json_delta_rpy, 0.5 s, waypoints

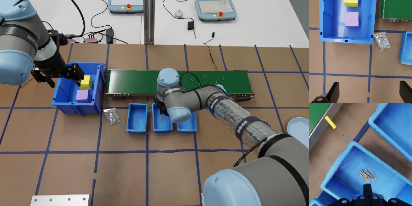R 494 -82 3, 0 0 -100, -78 -62 0, 2. L 461 277 306, 1 -1 -100, 6 -100 1, 88. Camera 77 -17 915, 46 -3 -89, -1 -100 2

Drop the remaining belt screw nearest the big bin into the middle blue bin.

{"right": {"position": {"x": -0.7, "y": -0.6, "z": -28.5}, "rotation": {"roll": -0.1, "pitch": 0.0, "yaw": 0.0}, "grip": 0.23}}
